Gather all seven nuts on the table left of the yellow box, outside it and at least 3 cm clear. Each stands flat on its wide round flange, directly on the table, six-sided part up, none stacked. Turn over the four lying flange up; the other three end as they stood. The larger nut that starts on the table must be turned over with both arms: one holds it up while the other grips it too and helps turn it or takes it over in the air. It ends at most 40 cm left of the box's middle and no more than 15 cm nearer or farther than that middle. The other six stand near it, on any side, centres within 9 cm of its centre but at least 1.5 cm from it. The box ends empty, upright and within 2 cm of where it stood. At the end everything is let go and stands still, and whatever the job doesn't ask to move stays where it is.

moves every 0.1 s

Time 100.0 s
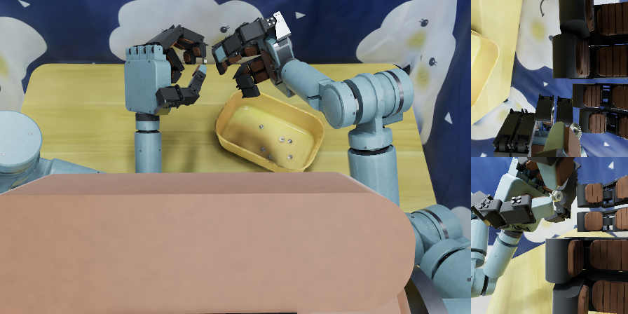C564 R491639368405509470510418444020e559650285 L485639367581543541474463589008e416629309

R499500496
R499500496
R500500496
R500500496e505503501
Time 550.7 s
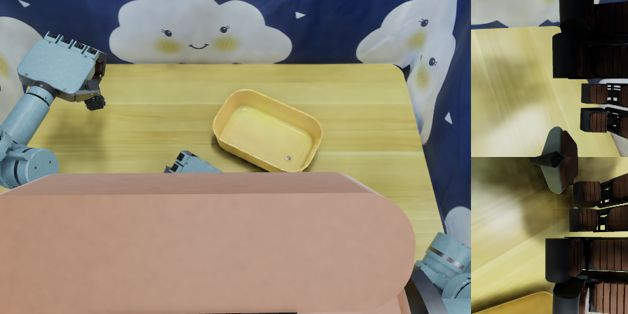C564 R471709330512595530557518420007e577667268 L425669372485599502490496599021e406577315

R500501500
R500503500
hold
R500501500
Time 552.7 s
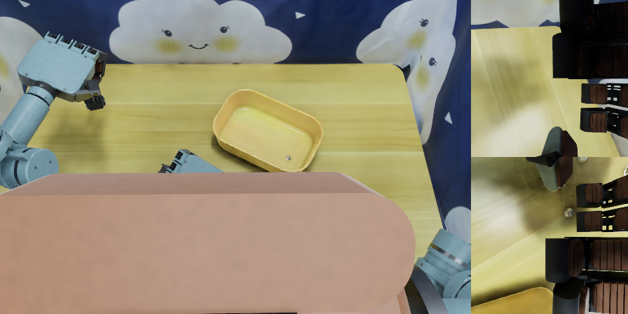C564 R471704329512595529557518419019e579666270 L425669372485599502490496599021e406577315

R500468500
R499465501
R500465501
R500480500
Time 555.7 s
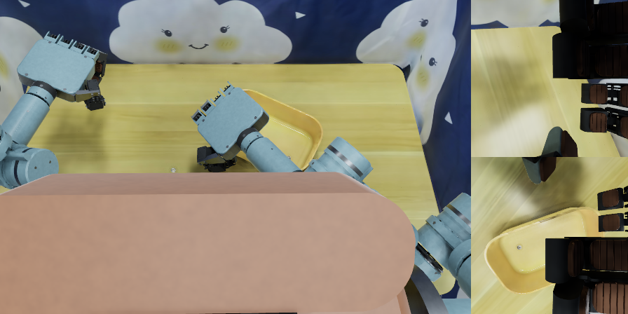C564 R496675343533594498521491403065e579660285 L425669372485599502490496599021e406577315

R512499501498504498518
R513499500498504499518
R513500499498504499508
R513500499497505498500
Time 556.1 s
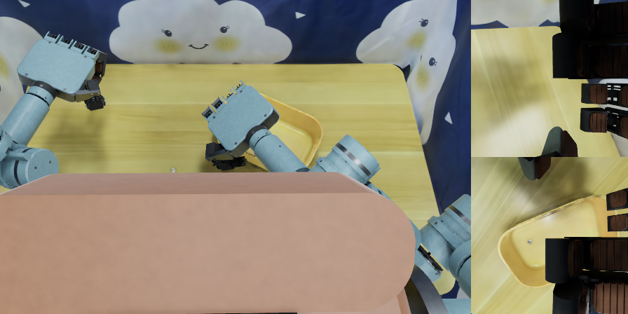C564 R502675343536593493514487402081e579660285 L425669372485599502490496599021e406577315

R513500499497505498500
R514500500498504498500
R509500500498503499500
R508500498498503499519
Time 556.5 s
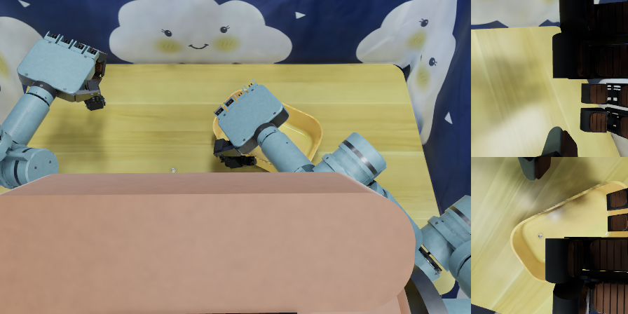C564 R507675343537592487508483402086e579660285 L425669372485599502490496599021e406577315

R511500496498504498519
R513500496498504498508
R513500496498504499500
R512500496497505499500
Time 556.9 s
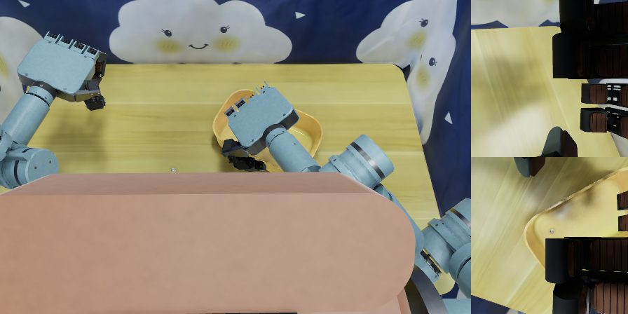C564 R513675342539590482501480402099e579660284 L425669372485599502490496599021e406577315

R513501496497505498500
R509500497499503499500
R508500496498503499516
R511502495497504498516
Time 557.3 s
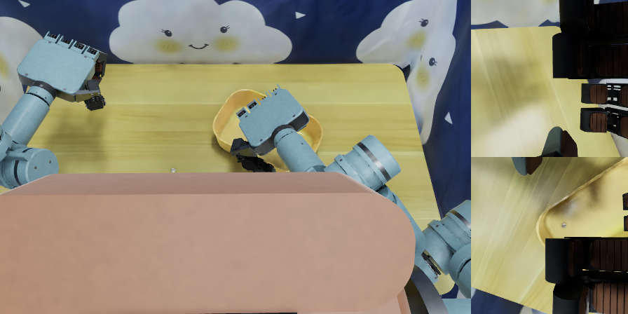C564 R518676340540588476494476403110e578660283 L425669372485599502490496599021e406577315

R511502495498505498507
R511501494498505498500
R511501493497504498500
R511502494497504498500
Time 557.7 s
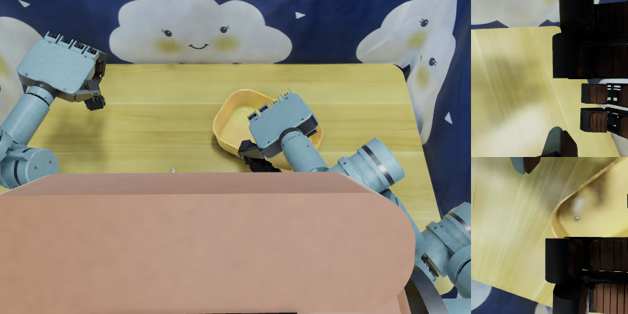C564 R523677338541586470486473405114e577660283 L425669372485599502490496599021e406577315

R510503494497505498514
R510503493497506498514
R509503492497506498506
R509504492497505498500
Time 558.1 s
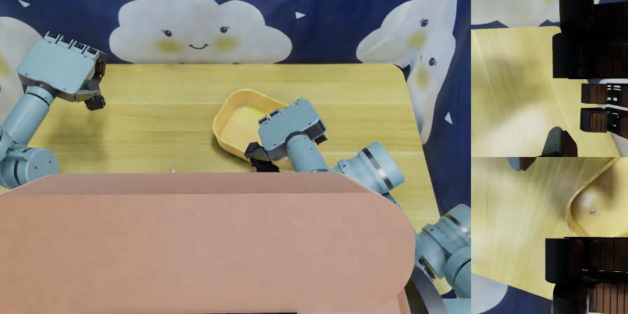C564 R528678335541583462477469408126e576660282 L425669372485599502490496599021e406577315

R509504492497505498500
R509505492497506498518
R508505492497506498517
R507505492497506498507
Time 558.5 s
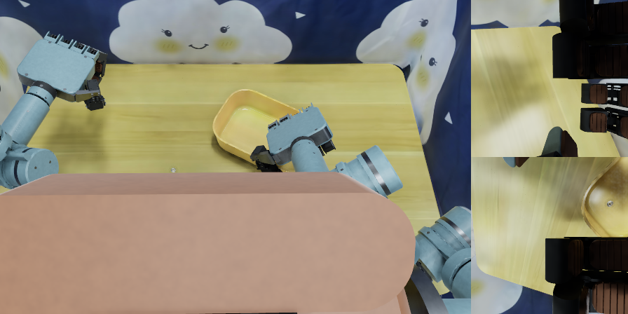C564 R532680331540580455468466412141e574661280 L425669372485599502490496599021e406577315

R507505492497506498500
R506505493497505498500
R504507496498503499500
R502508498
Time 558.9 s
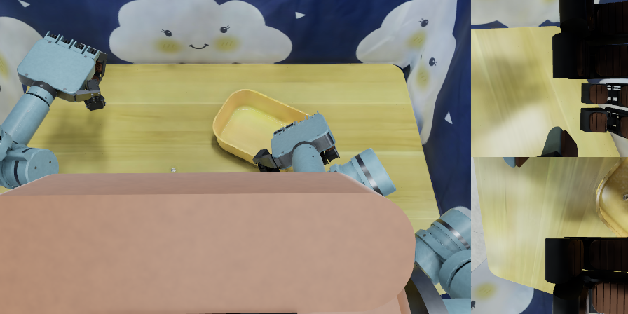C564 R533683329538577449462464415141e573661279 L425669372485599502490496599021e406577315

R502507499499501499500
R503507499
R502506499
R502506499499501500500
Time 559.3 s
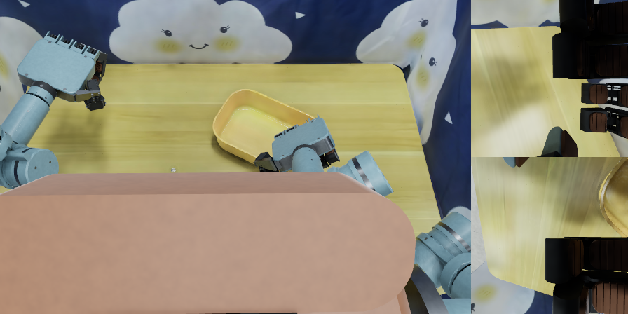C564 R534686329538577448460463416141e574662278 L425669372485599502490496599021e406577315

R501505499
R501505499
R502504499500501499500
R502504500
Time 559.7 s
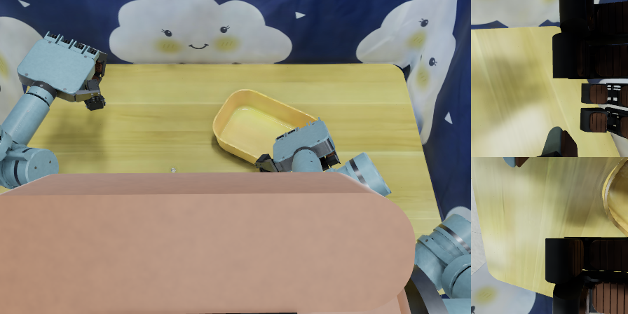C564 R535688328538576447459463417141e575662277 L425669372485599502490496599021e406577315

R500503500
R501503499499501500500
R501503499
R501502500
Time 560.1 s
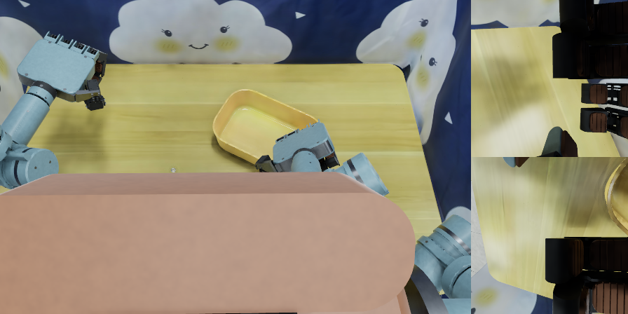C564 R535689328537576447458462417141e575662277 L425669372485599502490496599021e406577315

R501502500
R501502499
R501502499
R500503500
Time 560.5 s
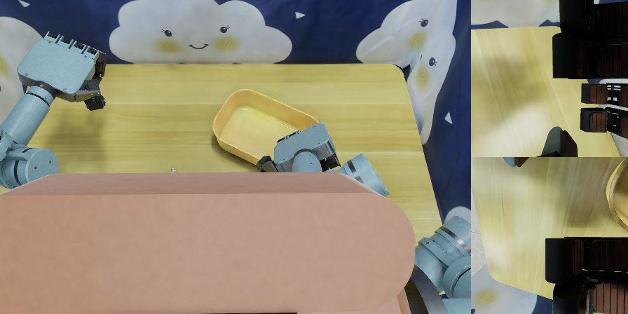C564 R536690328537576446458462418141e575663277 L425669372485599502490496599021e406577315

R500503500499501500500
R501502499
R501502500
R501502500
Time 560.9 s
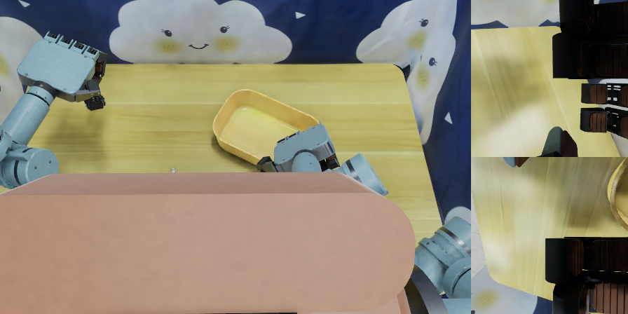C564 R536691328537575445457462418142e576663276 L425669372485599502490496599021e406577315

R501502499
hold
hold
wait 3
R499501500
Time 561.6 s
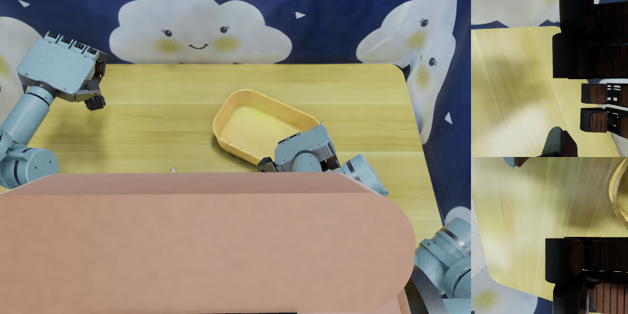C564 R536691328537575445457461418142e576663276 L425669372485599502490496599021e406577315

R499502500
R499502499
R499502499
R499502500
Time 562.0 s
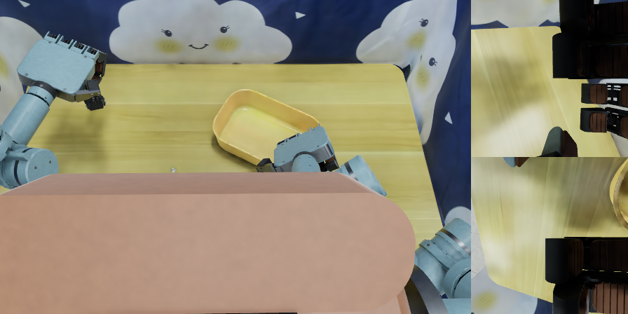C564 R536692328537575445457461418142e576663276 L425669372485599502490496599021e406577315

R499503499
R499503499
R499502499
R499502499
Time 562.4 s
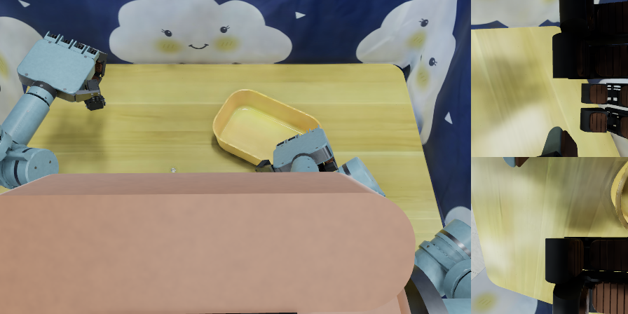C564 R535693327537575445457461418142e576664275 L425669372485599502490496599021e406577315

hold
R500501500
R500502500
R500502500
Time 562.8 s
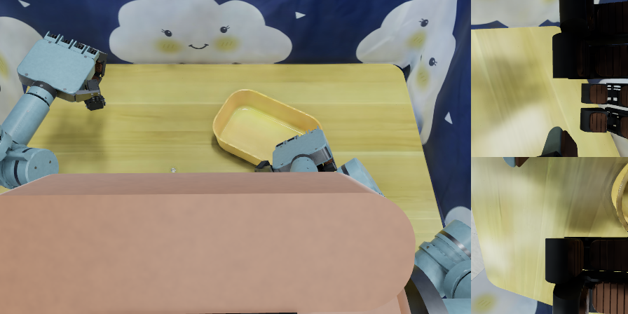C564 R535694327537575445457461418142e576664275 L425669372485599502490496599021e406577315

hold
R500501500
R500502500
R500502500
hold
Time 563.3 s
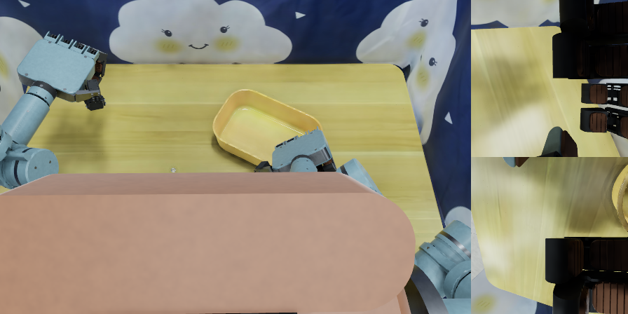C564 R535694327537575445458461418142e576664275 L425669372485599502490496599021e406577315

R500502500
R500502500
hold
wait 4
R497500505
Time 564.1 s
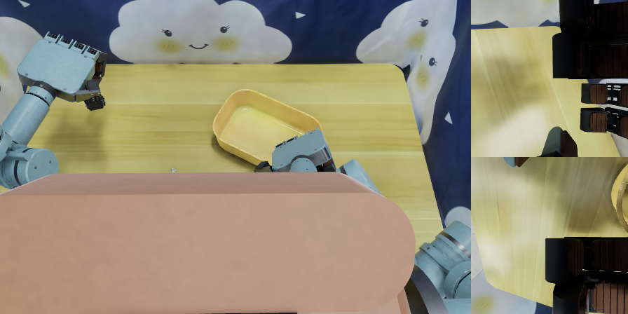C564 R535695328537575446458462418141e576664275 L425669372485599502490496599021e406577315

R494500509
R494500510
R493500510
R493500510
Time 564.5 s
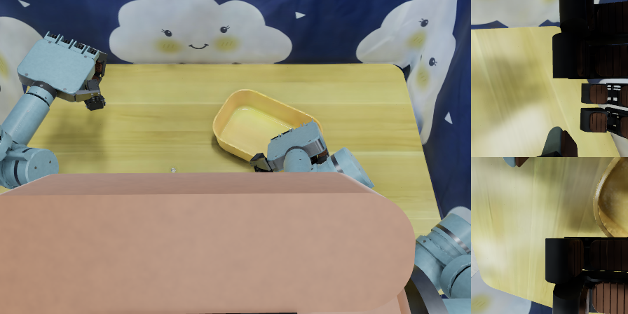C564 R533695332537575446457462418136e574662277 L425669372485599502490496599021e406577315

R494500509500500500505
R496500505500500500505
R496499505500500500505
R495500507500500500505
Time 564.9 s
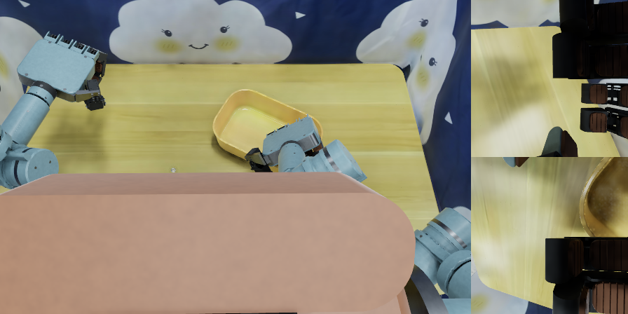C564 R531695335537575446457462418137e572661279 L425669372485599502490496599021e406577315

R496500507500500500505
R496500506500500500505
R496500506
R497500505
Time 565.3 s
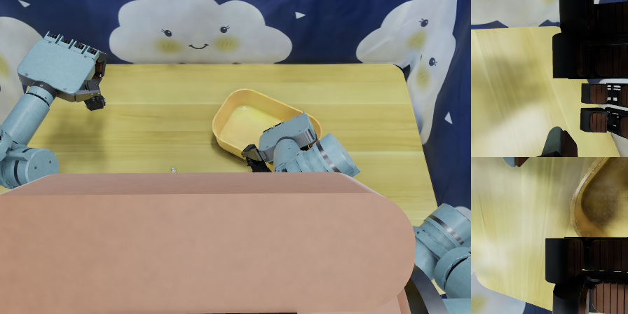C564 R529695337537575445457462418141e571660280 L425669372485599502490496599021e406577315

R497499504
R497499504
R497500504
R497500504
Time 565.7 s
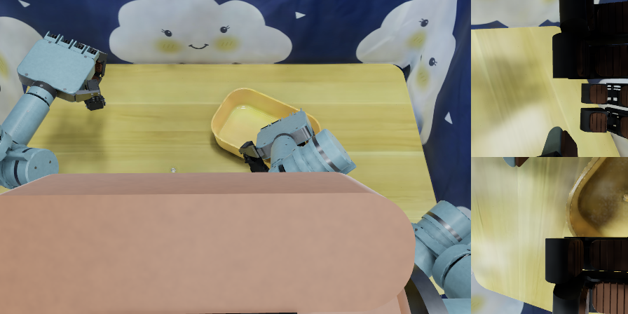C564 R528695339537575445457462418141e570659281 L425669372485599502490496599021e406577315

R498500504
R498500503
R498500502
R498499502
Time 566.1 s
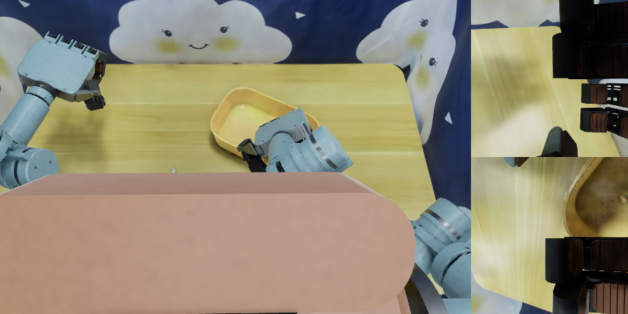C564 R527695340537575445457462418140e569658282 L425669372485599502490496599021e406577315

R499500502
R499500502
R499500502
R498500502
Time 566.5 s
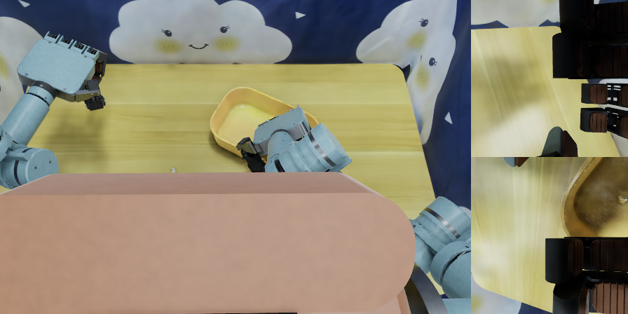C564 R527695341537575445457462418140e568658283 L425669372485599502490496599021e406577315

R498500502
R499500502
R499500502
R498499502
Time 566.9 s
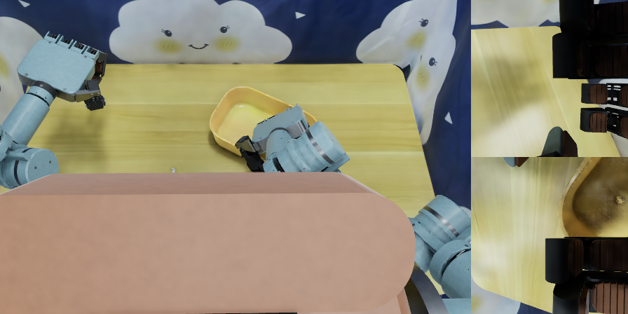C564 R526695342537575445457462418140e568657283 L425669372485599502490496599021e406577315

R498499502
R499500502
R499500502
hold
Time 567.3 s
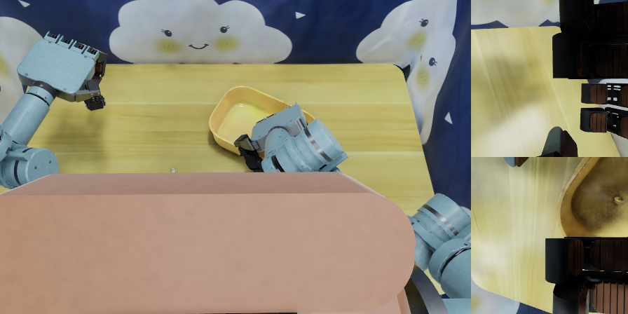C564 R526695342537575445457462418141e567657284 L425669372485599502490496599021e406577315

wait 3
R501500499
R502500497
R502500497
R502500498
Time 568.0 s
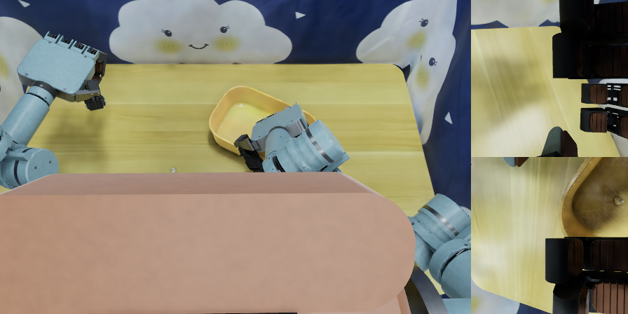C564 R525695342537575445457462418142e568657283 L425669372485599502490496599021e406577315

R502500498
R502500498
R502500498
R502500499
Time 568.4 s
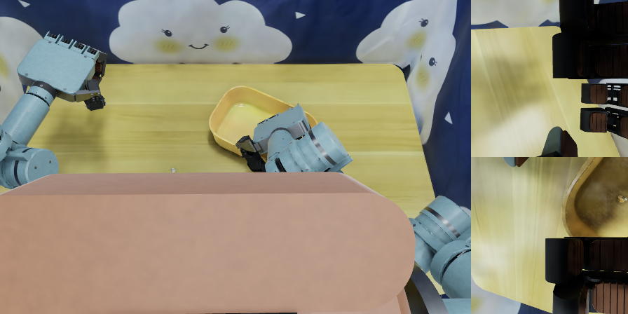C564 R526695341537575445457462418142e568657283 L425669372485599502490496599021e406577315

R502500499
R501500498
R501500498
R502500499
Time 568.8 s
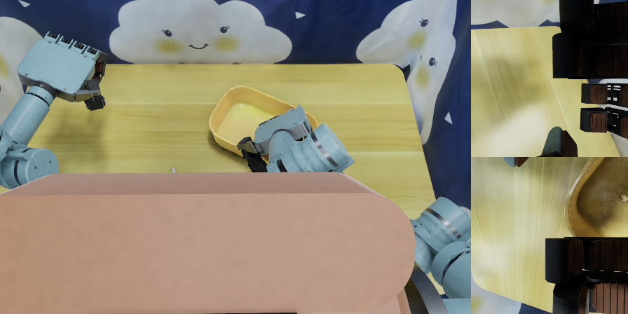C564 R527695341537575445457462418142e569658283 L425669372485599502490496599021e406577315

R502500499
R502500498
R502501498
R501501498
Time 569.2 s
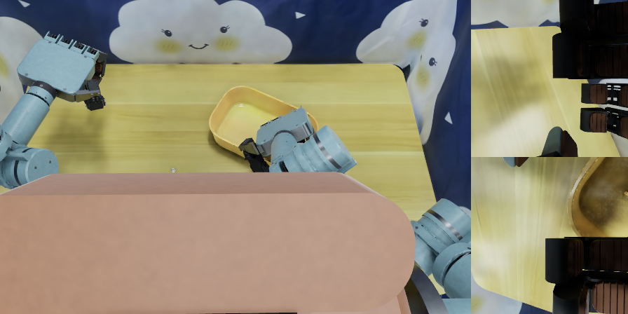C564 R528695340537575445457462418142e570658282 L425669372485599502490496599021e406577315

hold
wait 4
R500500500
R501501500
R500501500
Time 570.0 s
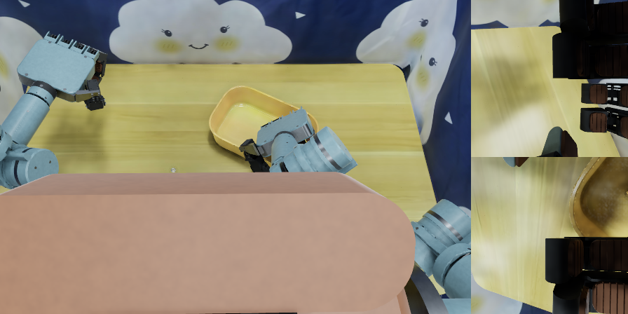C564 R528695340537575445457462418142e570659282 L425669372485599502490496599021e406577315

R500501500
R500501500
R500502500
R500502500
R500502500
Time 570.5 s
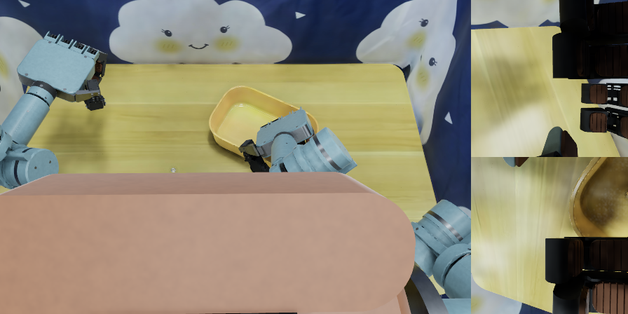C564 R528695340537575446457462418142e570659282 L425669372485599502490496599021e406577315

hold
hold
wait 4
R501500499
R502500498
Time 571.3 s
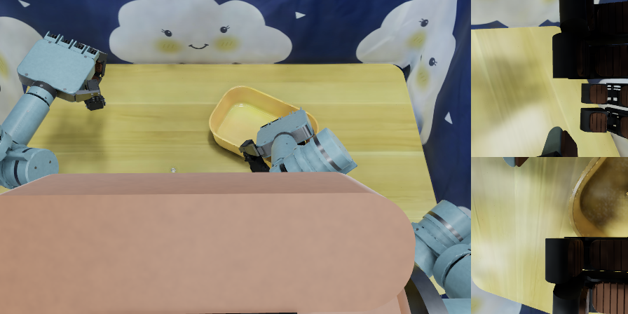C564 R528696340537576446457462418142e570659282 L425669372485599502490496599021e406577315

R502500497
R502500497
R502500498
R502500498
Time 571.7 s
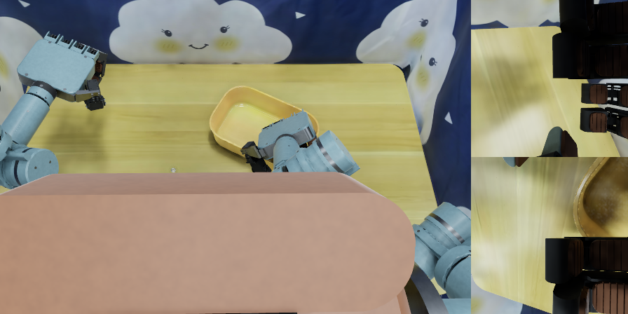C564 R529696339536576446457462418143e571659281 L425669372485599502490496599021e406577315

R502500498
R502500498
R502500498
R502500499
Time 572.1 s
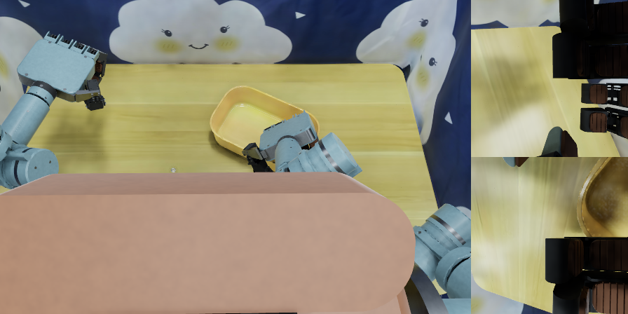C564 R529696338537576446457462418144e572660280 L425669372485599502490496599021e406577315

R502500499
R502500498
R502500498
R502500498
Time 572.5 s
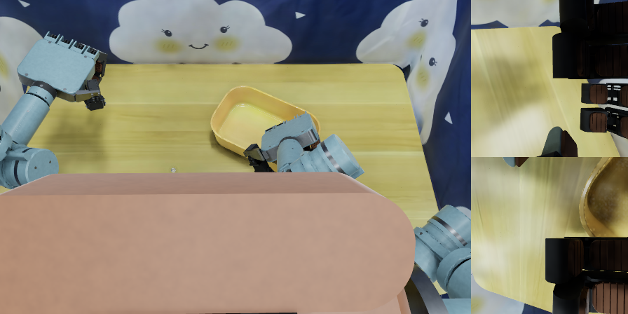C564 R530696337537576446457462418144e572660280 L425669372485599502490496599021e406577315

R502500498
R502501498
hold
hold
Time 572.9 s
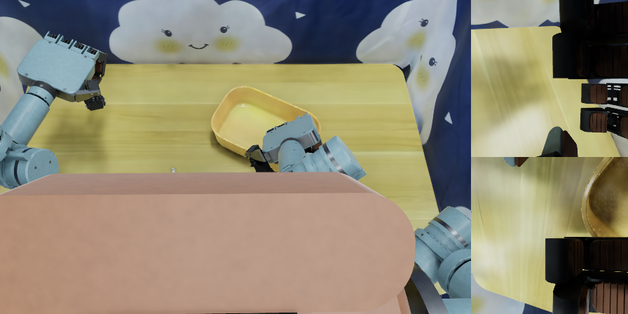C564 R531696337536576446457462418145e573661280 L425669372485599502490496599021e406577315

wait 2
R501500499
R501500498
R502500498
R502500499
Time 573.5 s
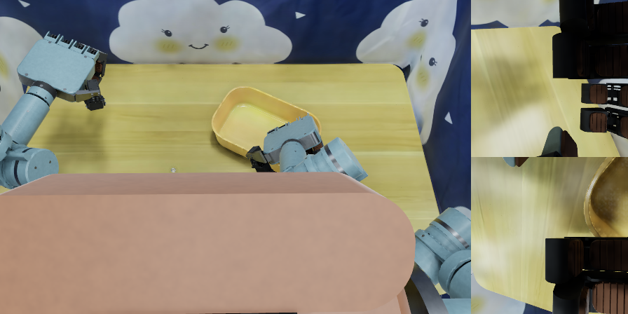C564 R531696336537576446457462418145e573661279 L425669372485599502490496599021e406577315

R502500499
R502500498
R501500498
R501500499
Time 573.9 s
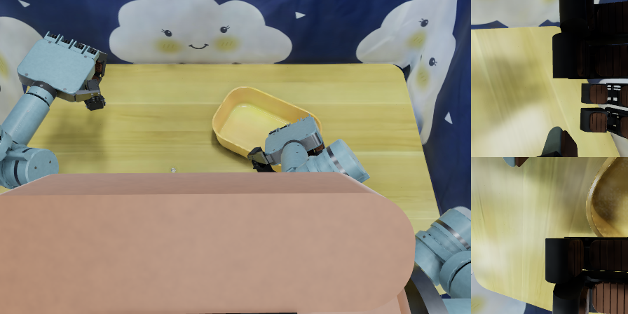C564 R532696336537576446457462418145e574661279 L425669372485599502490496599021e406577315

R502500499
R502500498
R502500498
R502500498
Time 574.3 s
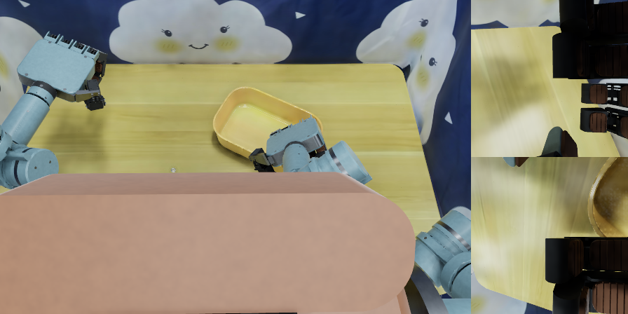C564 R533696335537576446457462418145e574662279 L425669372485599502490496599021e406577315

hold
hold
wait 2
R501491499499502502500
R502482499499504504500
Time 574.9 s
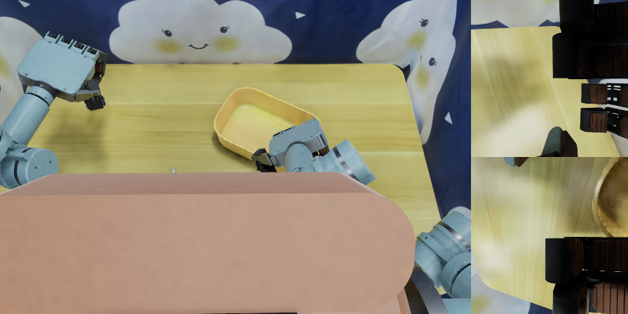C564 R534694334534575443456460420145e575662278 L425669372485599502490496599021e406577315

R500487499498506508500
R500495498497507510500
R500497497497508510500
R500497497497508510500
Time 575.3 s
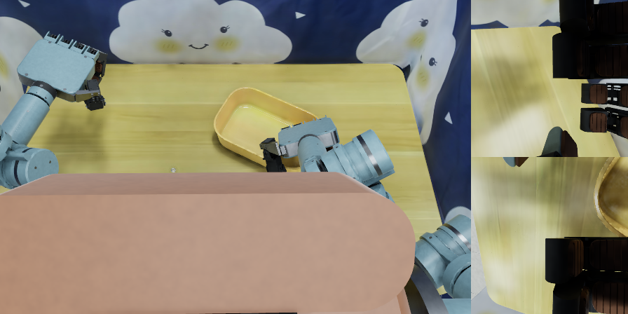C564 R534691333517576437454450427144e575662278 L425669372485599502490496599021e406577315

R500496497497508509500
R500496496497508509500
R500497497497508510500
R501497497497508510500
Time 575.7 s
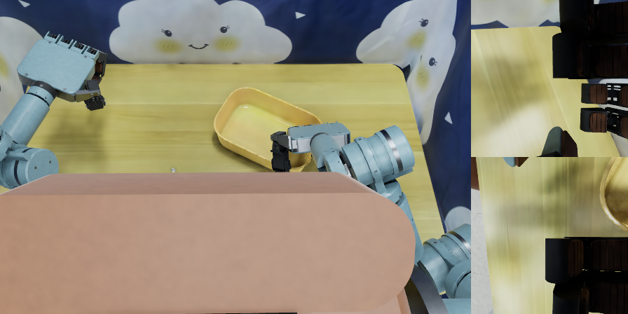C564 R533689332500574433454441434144e575662277 L425669372485599502490496599021e406577315

R501499498498505506500
R500502499499503503500
R499502499499502503500
R500502499499502503500
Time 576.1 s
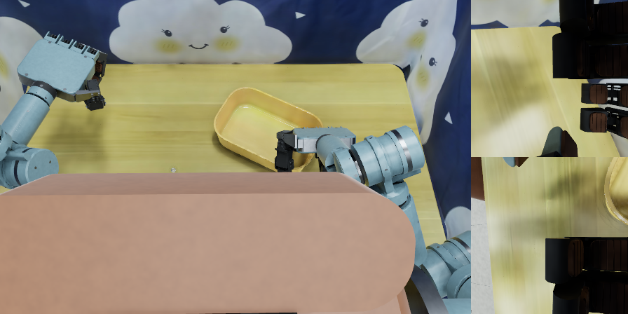C564 R534690331490572431455435439144e576663275 L425669372485599502490496599021e406577315

R501502499499502503500
R500502499499502502500
hold
hold
